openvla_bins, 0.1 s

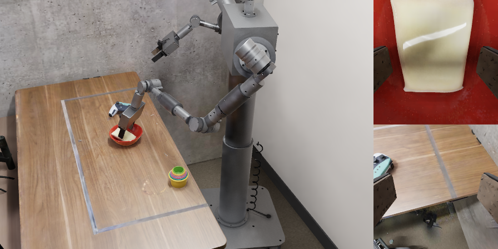R -181 -385 2394, -76 55 33, -7 -58 81, 78. L -300 33 2096, -34 68 65, 41 -51 75, 78. Base. Camera 1267, 0 -83 -56

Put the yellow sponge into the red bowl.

128 128 128 128 128 128 255 128 126 127 128 128 128 255 128 128 128
